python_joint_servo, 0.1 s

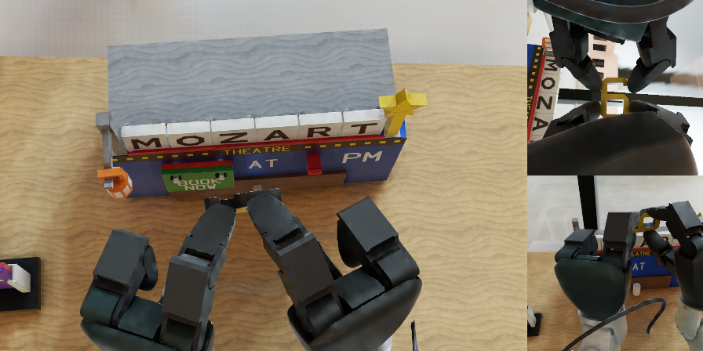R joints -30 -27 46 -27 -52 39 -52, 294 -8 331, 71 69 13, -18 1 98, 31, tips -27 59 125, -27 99 124, -58 39 54. L joints -32 19 -53 -26 66 55 56, 290 23 329, 90 -39 21, -24 -2 97, 30, tips 14 62 126, 14 95 125, 46 35 50. Camera 144 -8 880, 31 0 -95, 2 -100 0
right.servo_j([-0.525, -0.476, 0.807, -0.479, -0.907, 0.684, -0.916])
right.gripper.move(0.031)
right.move_thumb(-0.027, 0.059, 0.125)
right.move_index(-0.027, 0.099, 0.124)
right.move_middle(-0.058, 0.039, 0.054)
left.servo_j([-0.556, 0.339, -0.918, -0.445, 1.151, 0.953, 0.975])
left.gripper.move(0.030)
left.move_thumb(0.014, 0.062, 0.126)
left.move_index(0.014, 0.095, 0.125)
left.move_middle(0.046, 0.035, 0.050)

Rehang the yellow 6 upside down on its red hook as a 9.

right.servo_j([-0.525, -0.476, 0.806, -0.479, -0.907, 0.684, -0.915])
right.gripper.move(0.023)
left.gripper.move(0.023)
left.move_thumb(0.014, 0.061, 0.126)
